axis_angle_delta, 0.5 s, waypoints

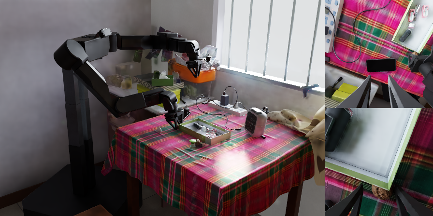R 491 77 18, 31 3 -95, -23 -97 -10, 51. L 543 257 276, 20 -3 -98, -12 -99 0, 27. Camera 1045 -1661 792, -33 88 -34, 94 35 0

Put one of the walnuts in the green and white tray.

right position: 0.1 0.0 0.0; rotation: -0.56 -0.82 -0.09 0.1; gripper: 0.9
left position: 0.0 0.1 0.1; rotation: 0.54 -0.50 0.68 0.2; gripper: 2.8
